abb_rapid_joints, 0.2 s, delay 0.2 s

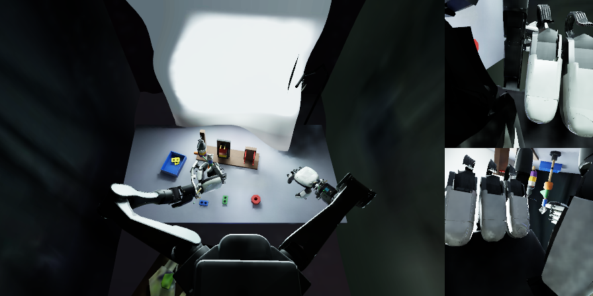R joints -90 -38 59 -1 78 -36, 342 -274 110, -25 67 -70, -87 -48 -16, 55, tips 42 117 75, 45 36 81, 22 79 11, 36 77 -2, 48 77 -19. L joints 52 -40 35 27 -48 145, 393 129 213, 88 1 -47, 2 -100 3, 29, tips 19 -100 81, 21 -45 82, 16 -73 18, 32 -72 8, 49 -71 -4. Camera -127 50 1248, 51 3 -86, 6 -100 0
T_ROB_R: MoveAbsJ [-89.9,-38.3,58.7,-0.7,78.2,-35.6], vmax, fine, tool0;
T_ROB_R: g_MoveTo 55.0;
T_ROB_R: Set_thumb [41.6,116.5,74.6];
T_ROB_R: Set_index [45.3,35.6,81.3];
T_ROB_R: Set_middle [22.5,78.7,10.9];
T_ROB_R: Set_ring [35.7,77.5,-2.4];
T_ROB_R: Set_little [47.5,76.5,-19.0];
T_ROB_L: MoveAbsJ [52.4,-39.7,35.1,26.9,-48.1,145.1], vmax, fine, tool0;
T_ROB_L: g_MoveTo 29.2;
T_ROB_L: Set_thumb [19.5,-100.2,80.8];
T_ROB_L: Set_index [20.5,-44.7,82.0];
T_ROB_L: Set_middle [15.6,-73.1,17.9];
T_ROB_L: Set_ring [32.0,-72.2,7.6];
T_ROB_L: Set_little [48.7,-71.3,-3.6];

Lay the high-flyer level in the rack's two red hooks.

T_ROB_R: MoveAbsJ [-99.5,-38.3,62.8,4.5,84.8,-27.1], vmax, fine, tool0;
T_ROB_R: g_MoveTo 60.0;
T_ROB_R: Set_thumb [41.6,116.1,74.5];
T_ROB_R: Set_index [45.3,36.0,81.2];
T_ROB_L: MoveAbsJ [54.1,-38.4,33.3,27.4,-48.4,143.1], vmax, fine, tool0;
T_ROB_L: g_MoveTo 40.7;
T_ROB_L: Set_thumb [19.4,-100.7,80.9];
T_ROB_L: Set_index [20.4,-43.8,82.3];
